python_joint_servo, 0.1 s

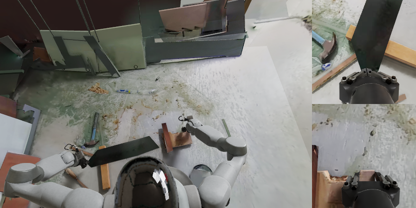R joints -12 52 -62 60 96 -33 20, 498 -281 26, 23 3 -97, 15 -99 0, 43. L joints -3 -21 100 -78 -47 7 18, 286 459 67, 9 -15 -98, -85 -52 0, 0. Camera 35 -21 1541, 42 -2 -91, -6 -100 -1
right.servo_j([-0.211, 0.909, -1.075, 1.052, 1.676, -0.575, 0.342])
right.gripper.move(0.043)
left.servo_j([-0.055, -0.365, 1.740, -1.357, -0.824, 0.122, 0.307])
left.gripper.move(0.000)

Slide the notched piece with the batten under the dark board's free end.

right.servo_j([-0.202, 0.922, -1.081, 1.042, 1.665, -0.582, 0.335])
right.gripper.move(0.000)
left.servo_j([-0.045, -0.374, 1.742, -1.348, -0.828, 0.118, 0.302])
